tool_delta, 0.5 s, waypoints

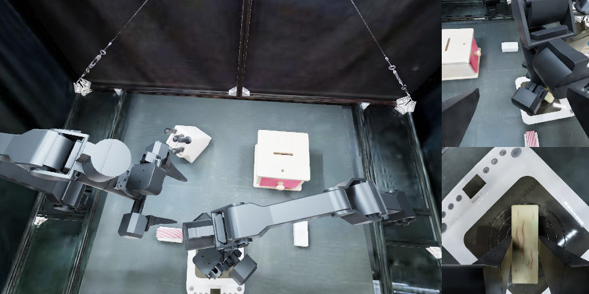R -19 775 48, -20 95 -25, -71 3 71, 21. L -98 554 143, 75 64 -15, -17 -2 -98, 86. Camera 839, -1 90 43, 100 1 0

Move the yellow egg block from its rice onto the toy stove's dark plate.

R496501511500500500490 L500500500500500500501
